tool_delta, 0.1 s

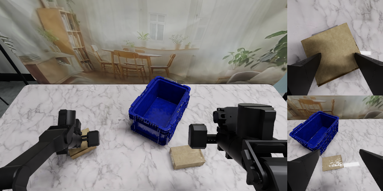R 214 425 262, 1 65 76, 100 1 -2, 86. L -278 664 340, -6 90 43, 99 -1 15, 70. Camera 707, 0 73 69, 100 0 0

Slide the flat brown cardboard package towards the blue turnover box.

R500500500500500500501 L483509498502498497499
